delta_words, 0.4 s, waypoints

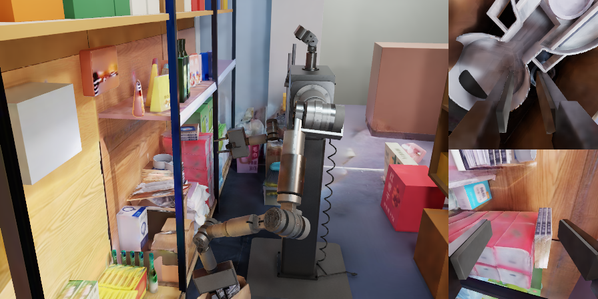R -33 698 1967, -93 25 27, -24 -97 7, 57. L -3 1055 1227, 26 95 15, 96 -28 6, 19. Camera 1155, 0 34 94, 100 0 0

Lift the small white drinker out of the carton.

R right 0 tipaway 0 close 1 L right 2 down 6 away 1 tipaway 0 open 1
